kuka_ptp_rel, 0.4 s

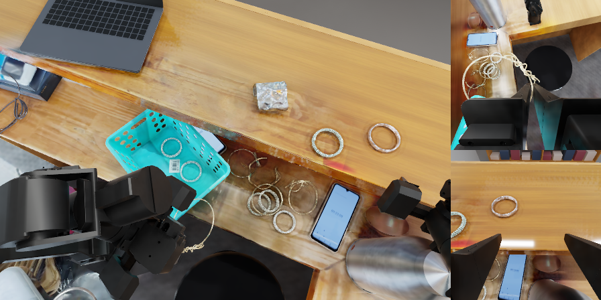R joints 1 70 75 -45 0 0, 351 -307 285, 77 1 -64, 2 -100 0, 86. L joints -55 69 89 -84 19 41, 90 83 286, -2 -53 -85, -98 17 -8, 2. Camera 115 3 779, 32 13 -94, 38 -93 0

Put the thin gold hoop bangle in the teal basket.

L: PTP_REL {A1 11.36, A2 4.50, A3 -10.71, A4 10.42, A5 -4.35, A6 -4.43}
L: GRIP(0.0)
